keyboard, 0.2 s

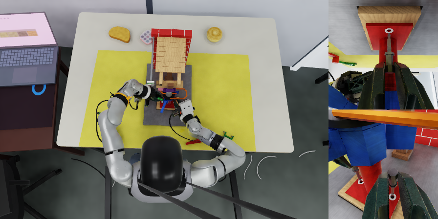R 63 945 337, -46 25 85, 89 4 46, 10. L -7 946 346, 69 72 -3, 4 1 100, 11. Camera 1024, 1 96 30, 100 -1 0

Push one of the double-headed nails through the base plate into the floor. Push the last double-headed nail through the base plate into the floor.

R> f3 x10 L> f2 w1 x11
